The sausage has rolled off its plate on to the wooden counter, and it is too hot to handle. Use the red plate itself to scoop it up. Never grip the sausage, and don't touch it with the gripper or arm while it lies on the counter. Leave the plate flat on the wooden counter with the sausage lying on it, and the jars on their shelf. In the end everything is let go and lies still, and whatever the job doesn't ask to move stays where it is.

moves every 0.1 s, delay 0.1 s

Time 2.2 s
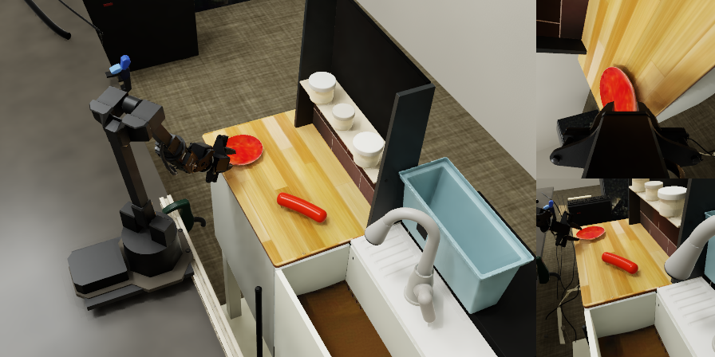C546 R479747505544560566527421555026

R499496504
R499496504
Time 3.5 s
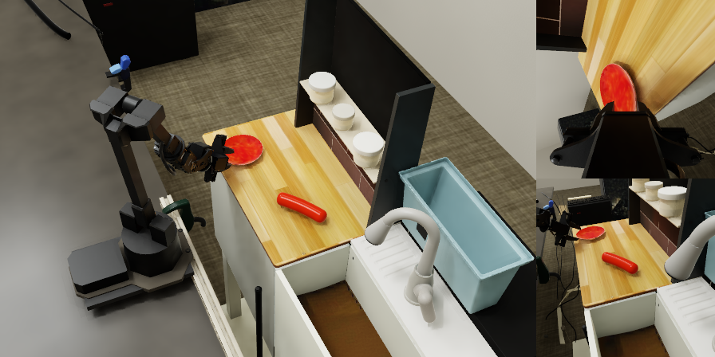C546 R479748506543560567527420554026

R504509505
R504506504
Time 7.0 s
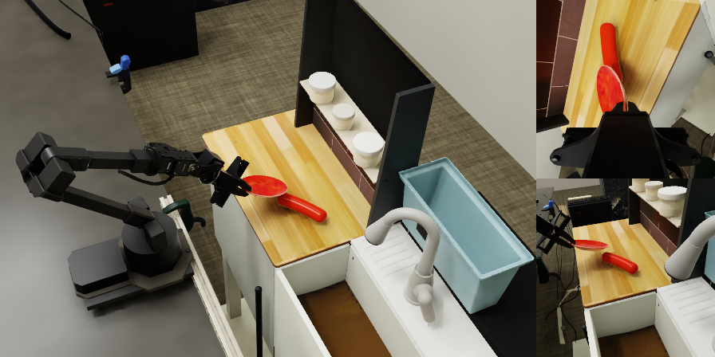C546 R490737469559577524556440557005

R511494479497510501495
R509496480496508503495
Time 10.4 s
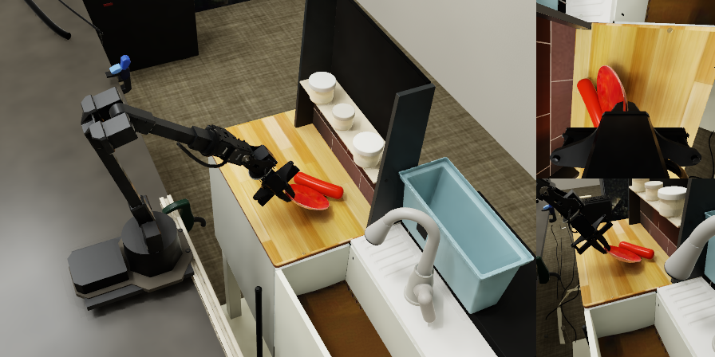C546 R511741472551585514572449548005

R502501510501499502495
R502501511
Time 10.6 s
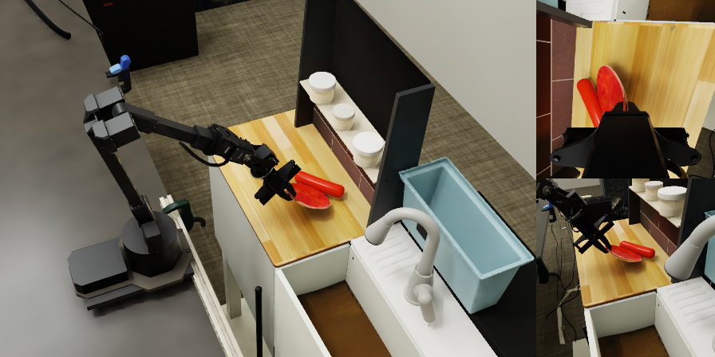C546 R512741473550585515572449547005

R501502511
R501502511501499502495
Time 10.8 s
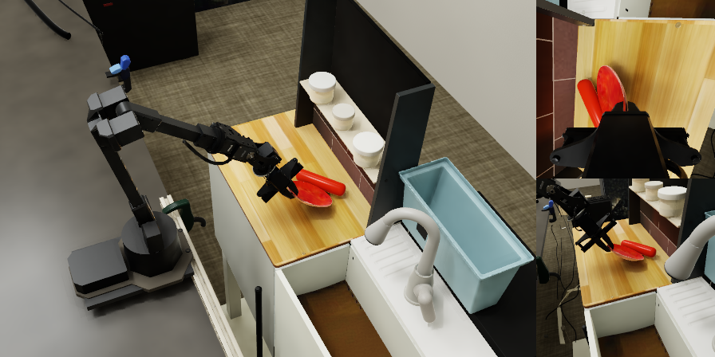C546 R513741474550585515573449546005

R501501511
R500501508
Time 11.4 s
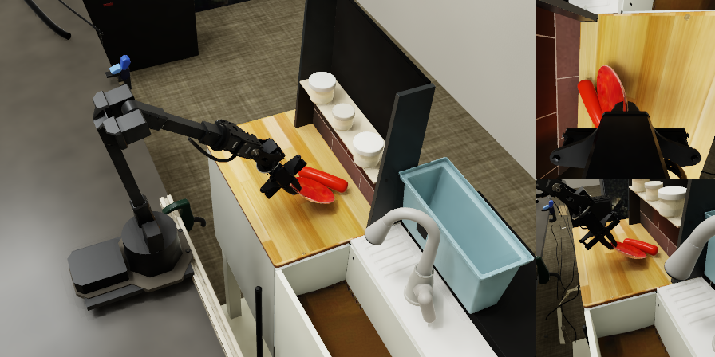C546 R514741476549586516573449546005

R497501504
R497501502
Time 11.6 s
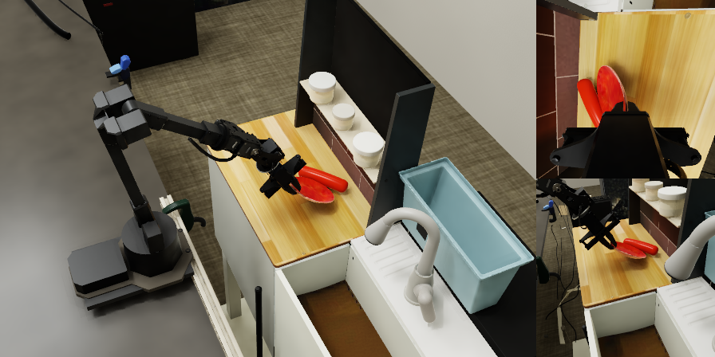C546 R513741476549586516573450546005

R499501501
R499501501
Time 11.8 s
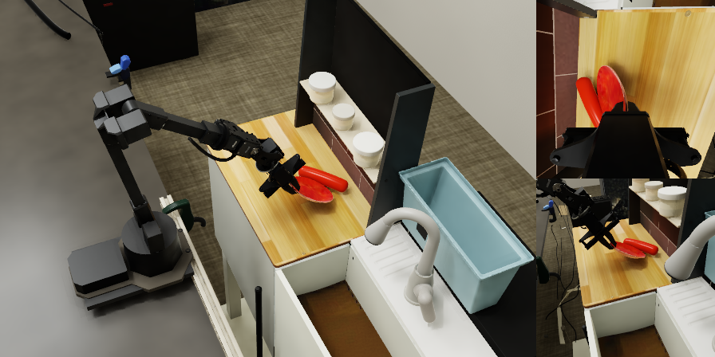C546 R513741476548586516573450547005

hold
hold
hold
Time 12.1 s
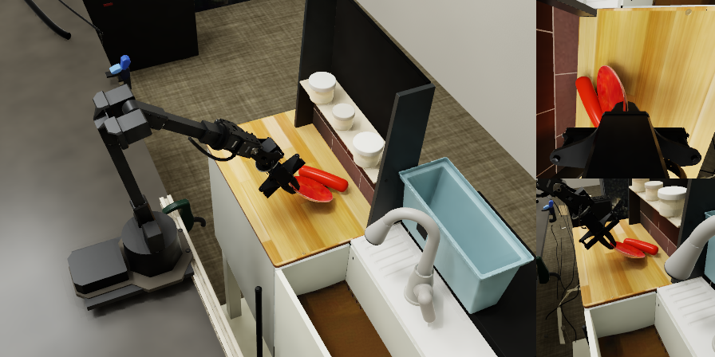C546 R513741477548586516573450547005

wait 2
R501501504
R502502508501499501495
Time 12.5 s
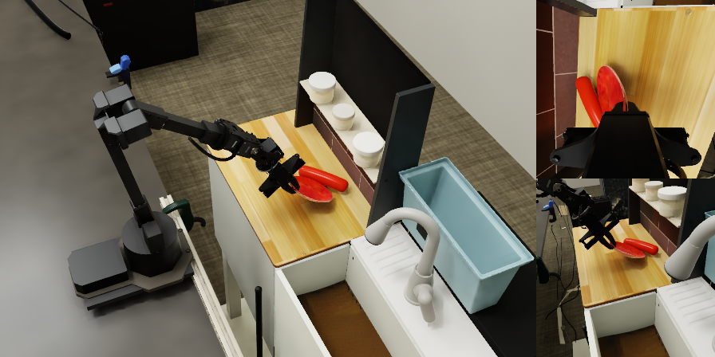C546 R513741477548586516574450546005

R503502513
R503502516501498501495
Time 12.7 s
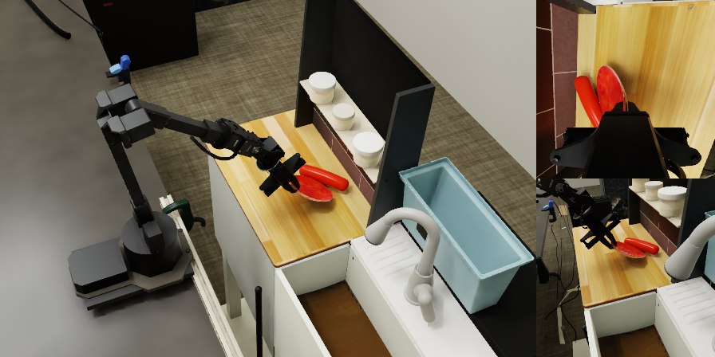C546 R514742480547587517574451546005

R503501518502498502495
R503500518
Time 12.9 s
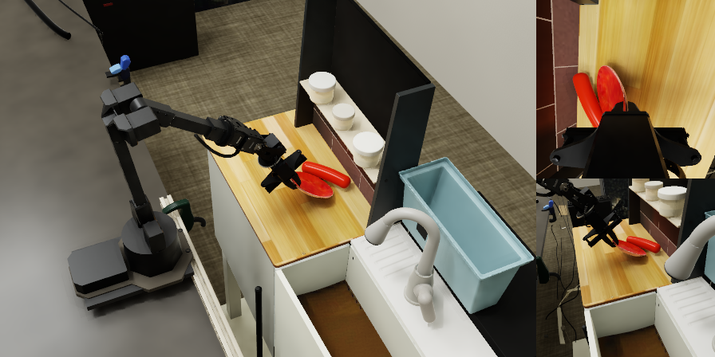C546 R514742483546587519574451547005

R503501517503501502495
R503501517503501502496
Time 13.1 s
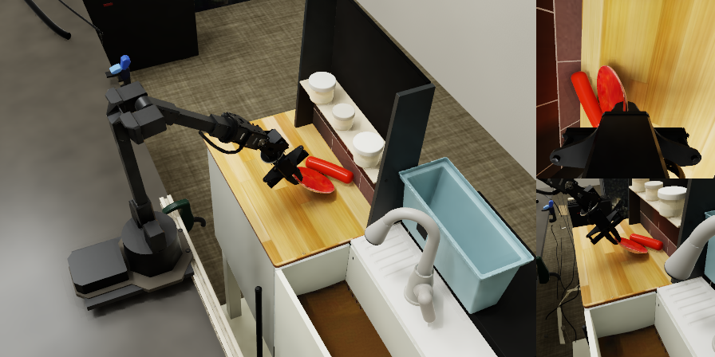C546 R515742486545587520574451545005

R502500511
R502500509502501501495
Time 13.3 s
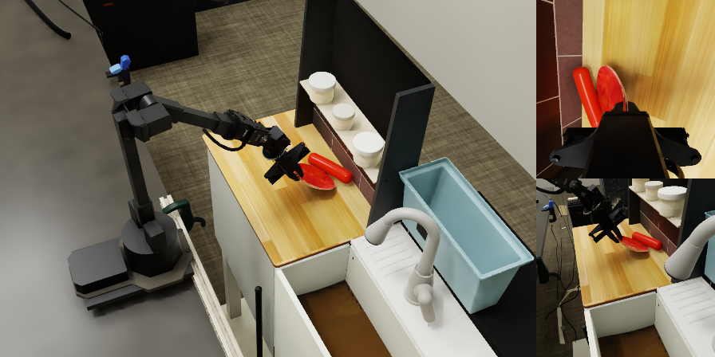C546 R515743488545587521575451544005

R502500509503502501495
R502500509502502501495
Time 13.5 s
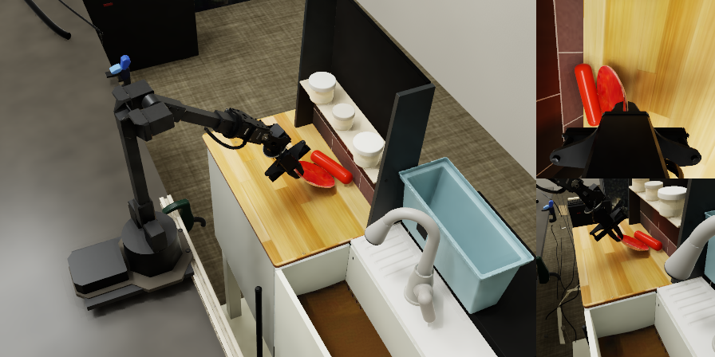C546 R516743489544587521576451542005

R502499507
R502499506502501500495
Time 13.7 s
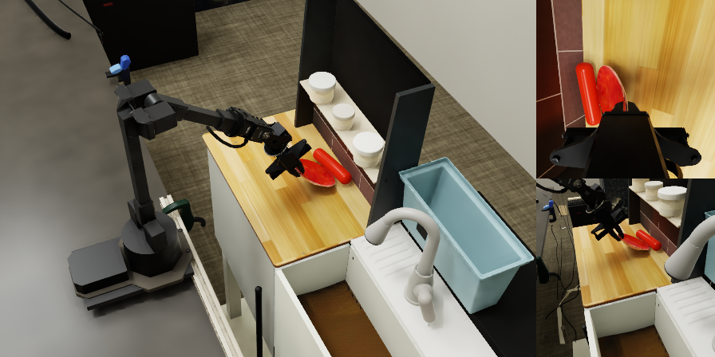C546 R516743491544587521577451541005

R503500507502502501495
R502500508502503501495
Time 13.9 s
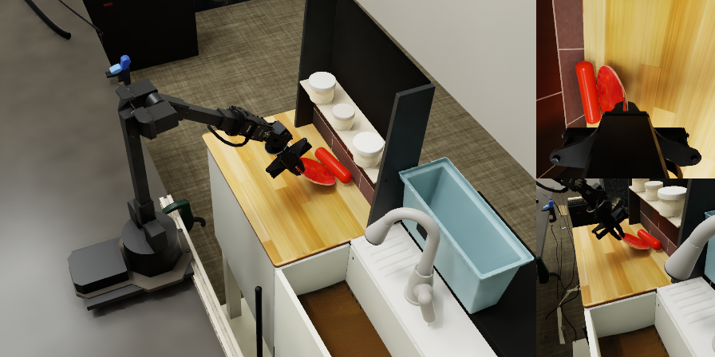C546 R517743492544587522578451539005

R502499507
R501499504
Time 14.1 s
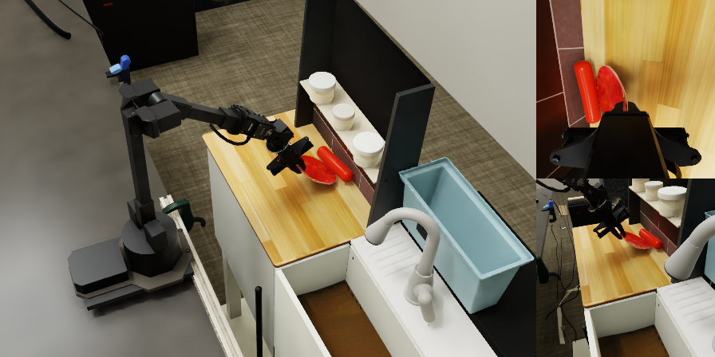C546 R516743493543587522579451537005

R501499501
R501499501
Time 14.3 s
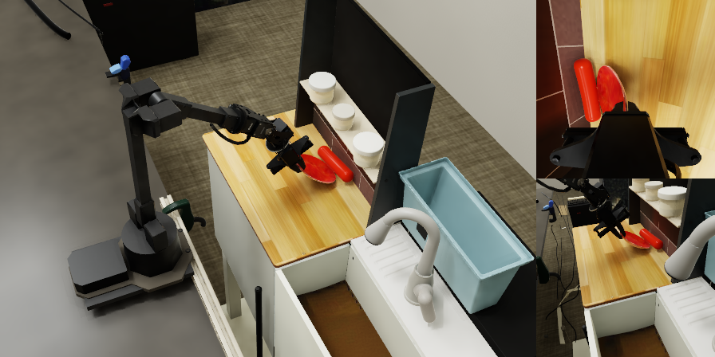C546 R517743493543587522579451537005

R501499501
R502499500
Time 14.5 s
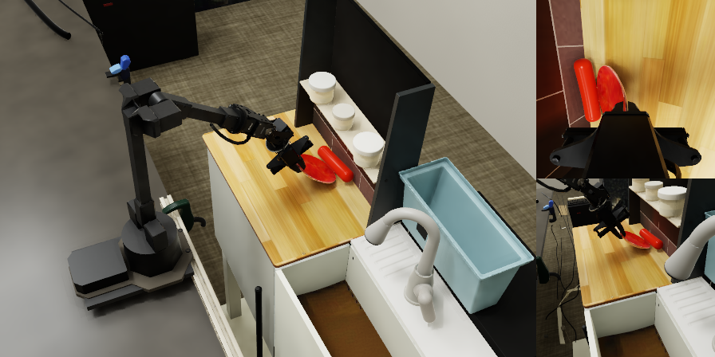C546 R517743493543587522579451537005

hold
hold
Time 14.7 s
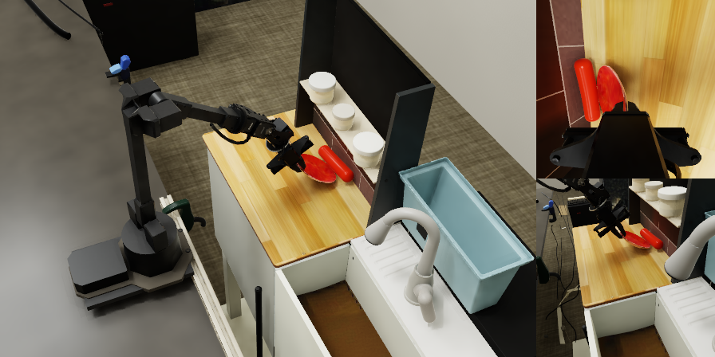C546 R517743493543587522579451537005

hold
R503499503
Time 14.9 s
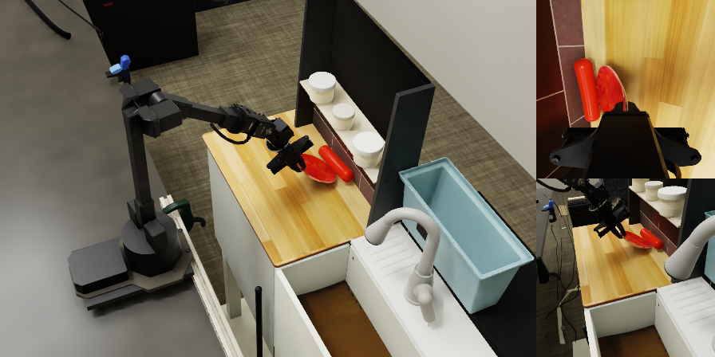C546 R517743493543587522579451537005

R505500506501500500495
R509501507
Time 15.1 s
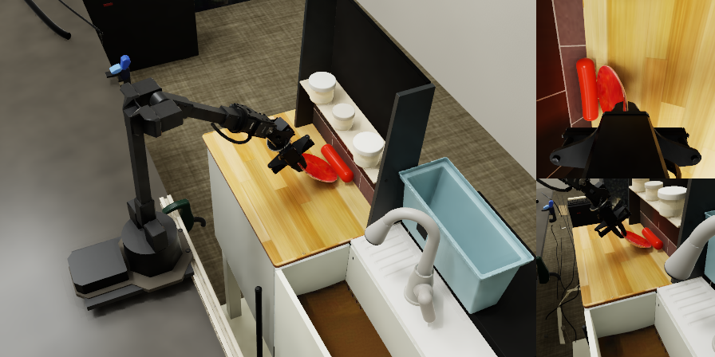C546 R518743494544587522579451537005

R512500508
R513500507
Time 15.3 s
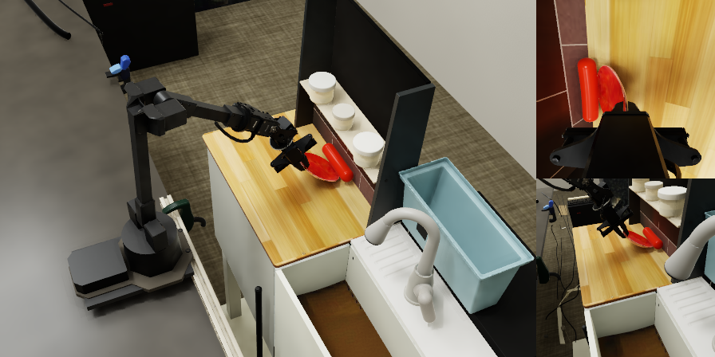C546 R520743495543588522579452538005

R512501506
R505502502503500495495
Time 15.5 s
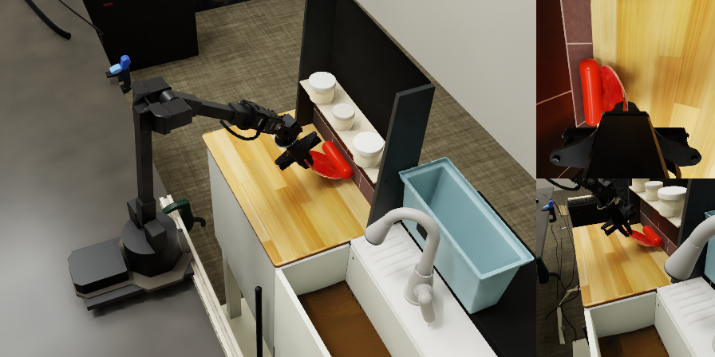C546 R522743497544587522579451538005

R500503498505499490495
R497504496507498487495
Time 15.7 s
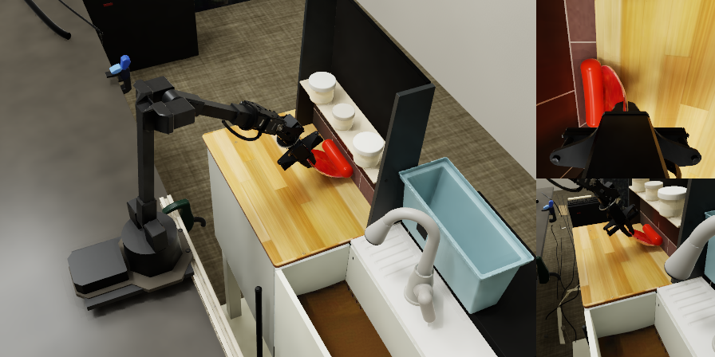C546 R522744497550583526574444536005

R496503495508498485495
R497503495508498485495
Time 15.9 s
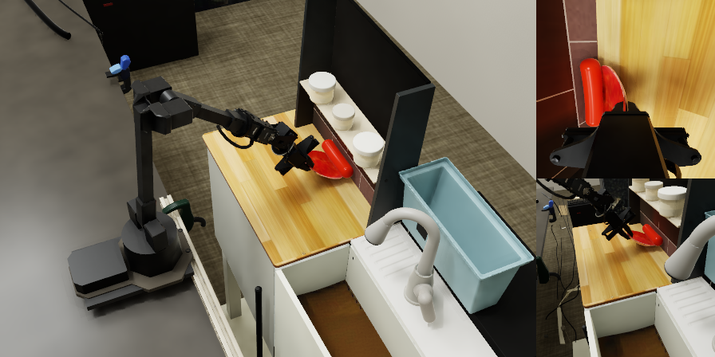C546 R521746497557576532567435535005

R496503495507498486495
R497501495506499486495
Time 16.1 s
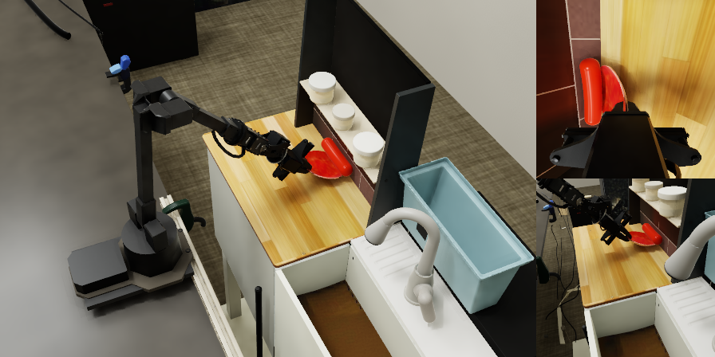C546 R520746497562569536561428534005

R499501496506499487495
R500501496506499487495
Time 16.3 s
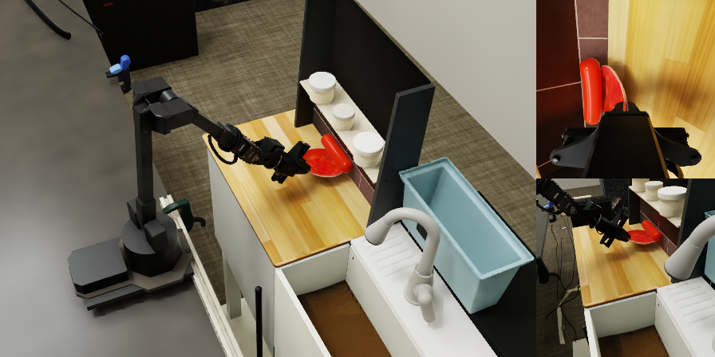C546 R520745496570559541551419529005

R500501496506499486495
R497498495505499485496
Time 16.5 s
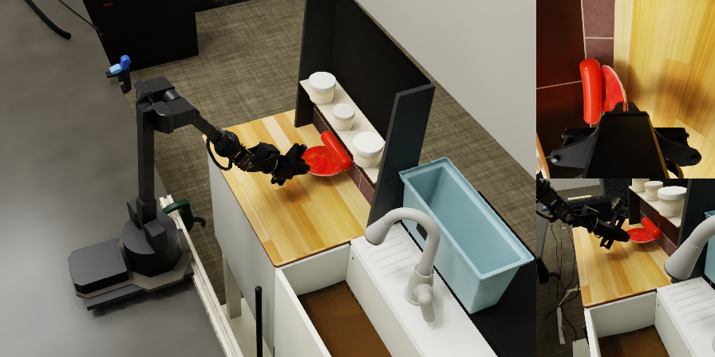C546 R520746496573552544545415526005

R494496493505499486495
R491497492503500492495
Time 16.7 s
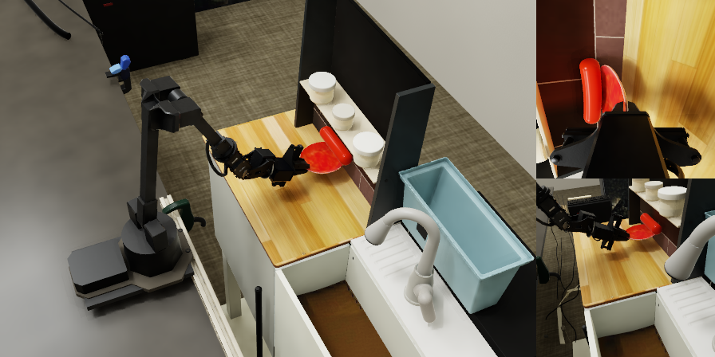C546 R519744496579540547533408523005

R492500493501500496495
R493500493
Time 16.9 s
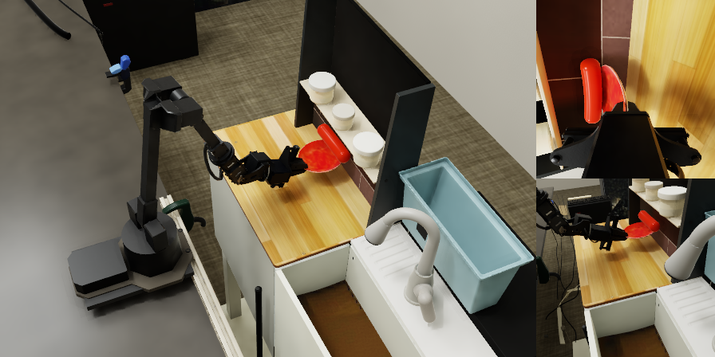C546 R518744495579539547532408522005

R493499494500500498495
R493499494500500497495
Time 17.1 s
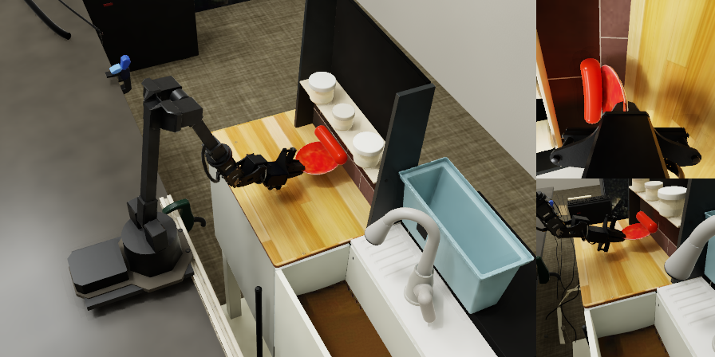C546 R517744494579539547532408522005

R493498495500500497495
R494498496
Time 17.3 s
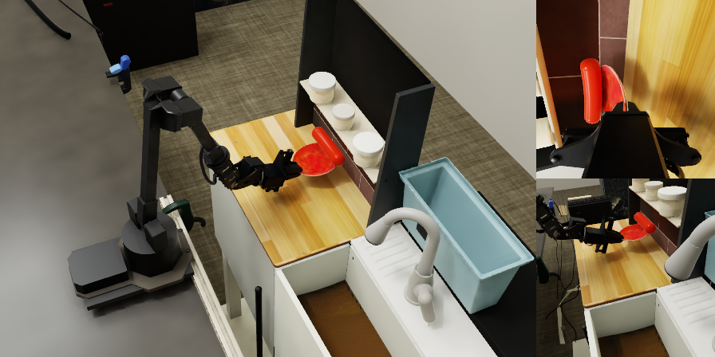C546 R515745493579538548530407523005

R496498497
R499496499
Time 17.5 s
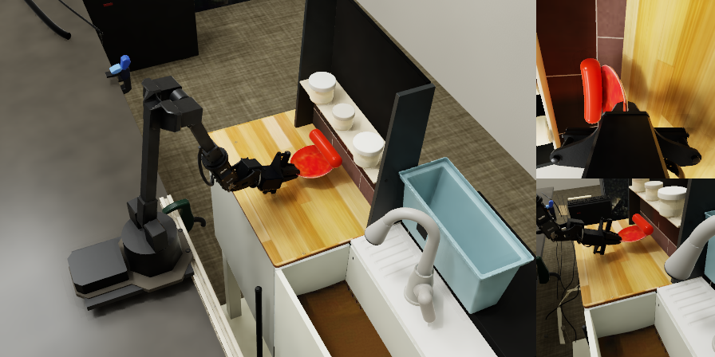C546 R514745493579538548531408523005

R500497499
R500497499
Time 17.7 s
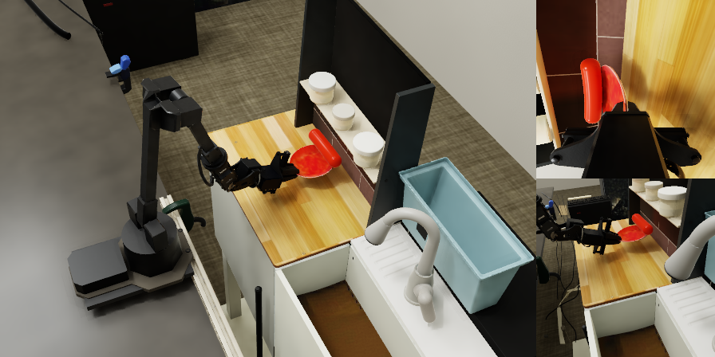C546 R514745493579538548531408523005

R500497499
R500497498
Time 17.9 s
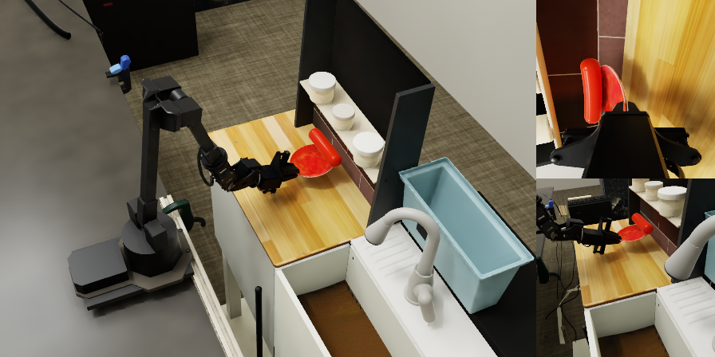C546 R514744493579537548529407523005

R500498499
hold
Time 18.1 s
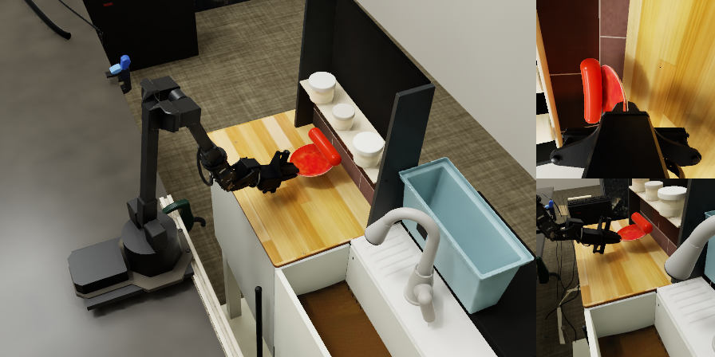C546 R514744493580537548529407523005

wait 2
R498495498503499495496
R495492498505499490496
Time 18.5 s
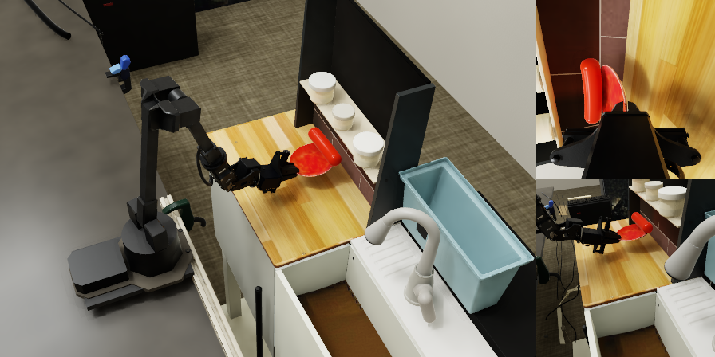C546 R514741493582529550523405519005

R493495496504499489496
R492499496503499491496
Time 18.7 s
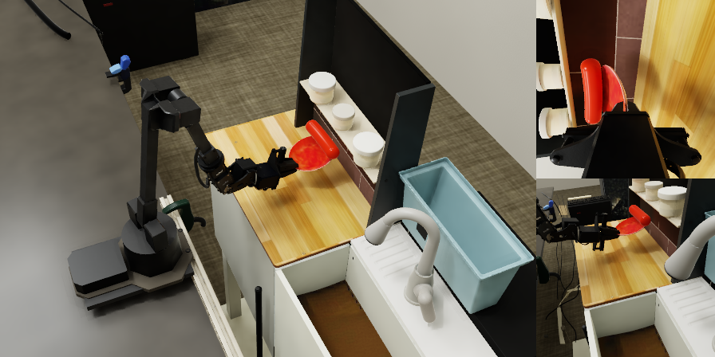C546 R513738492584521551515402516005

R487507494498499504496
R483511494493498516496
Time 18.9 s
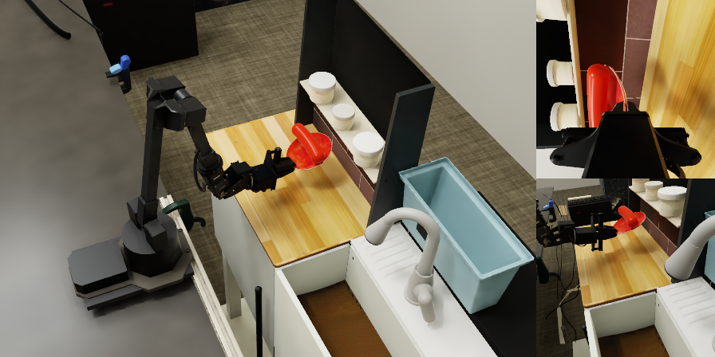C546 R511740491583521551514402517005

R478509492492499519496
R476503492495499516496
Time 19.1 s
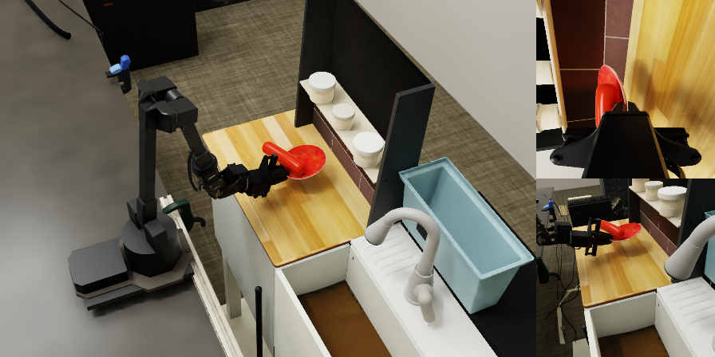C546 R507743489579537549528407525005

R472503490497497510496
R472503489499497504496
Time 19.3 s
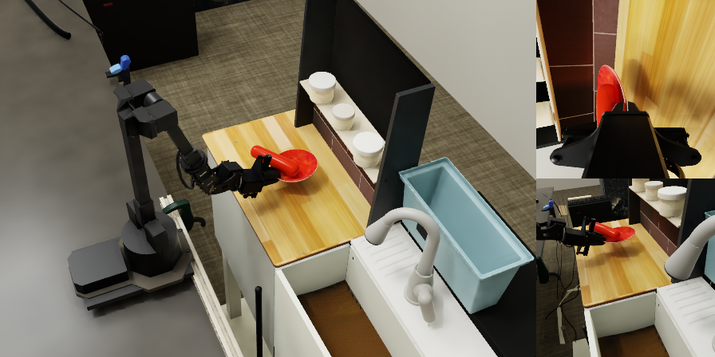C546 R502744487575545548536411527005

R476504491500498503496
R483507494501498502496
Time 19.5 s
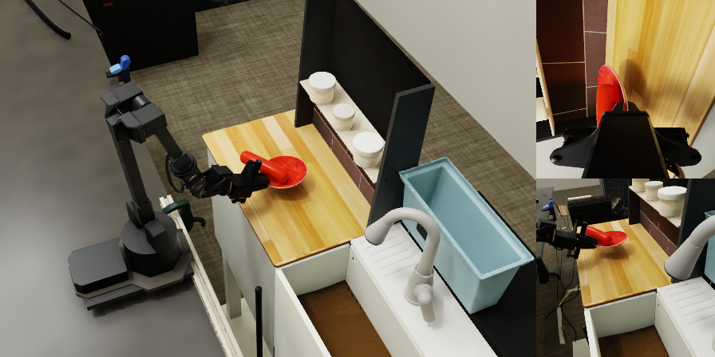C546 R496744484574546550536411529005

R487510496
R489512496500499502496
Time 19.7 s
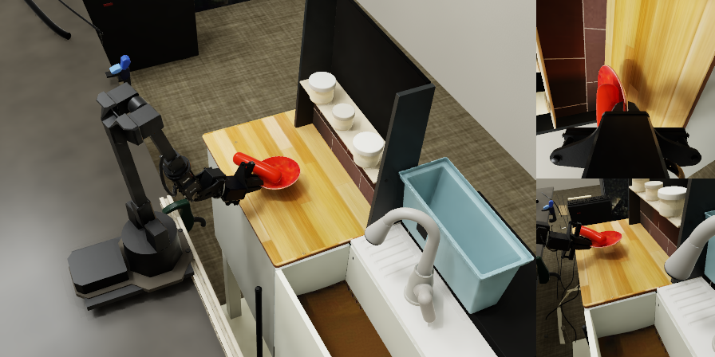C546 R494745484574544551534410527005

R491511497498498503496
R495510498
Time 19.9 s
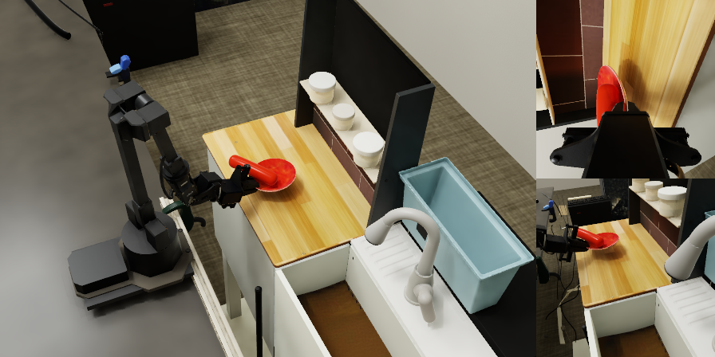C546 R493746483573545551535411528005

R497510499
R497512498
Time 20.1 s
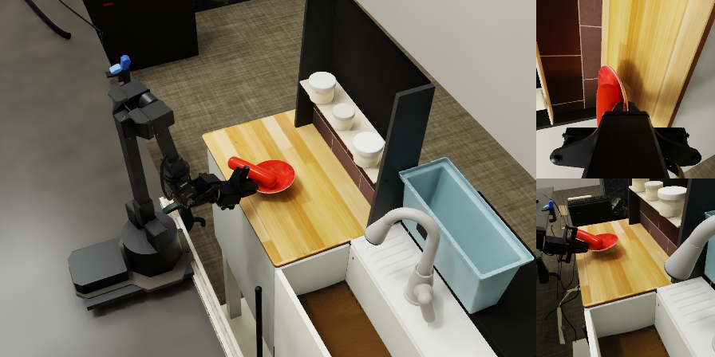C546 R493748483573544552534410528005

R496511499
R497511499
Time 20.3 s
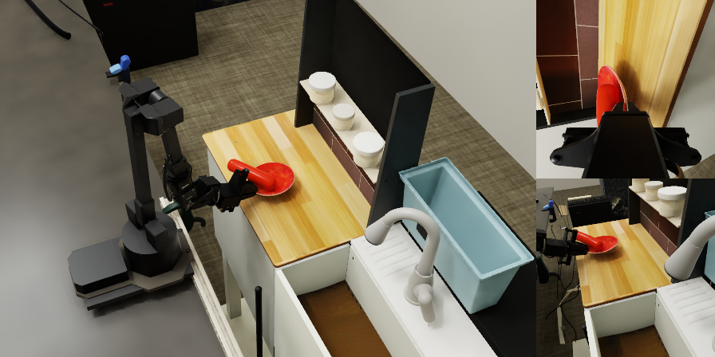C546 R493749483573544552534410528005

R497512500
R497509500
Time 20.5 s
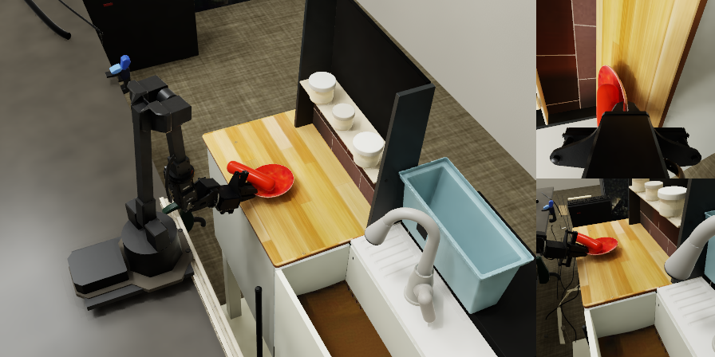C546 R492750483573544552534410528005

R497506499
R498503500
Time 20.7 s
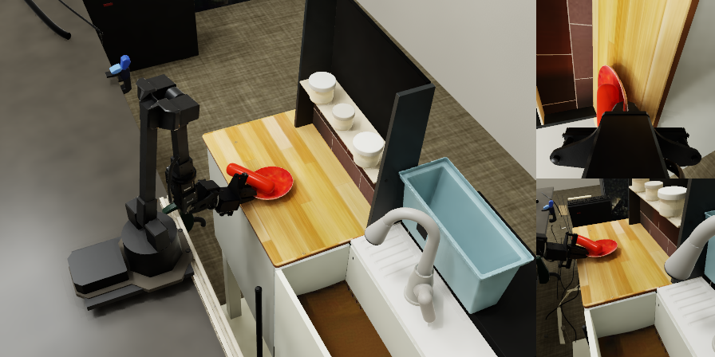C546 R492751483573545552535411528005

R499503500
R499503500
R499503500
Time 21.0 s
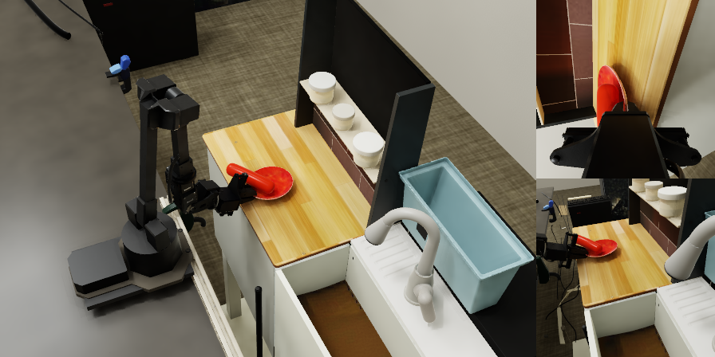C546 R492751483573545552535411529005

R499502499
hold
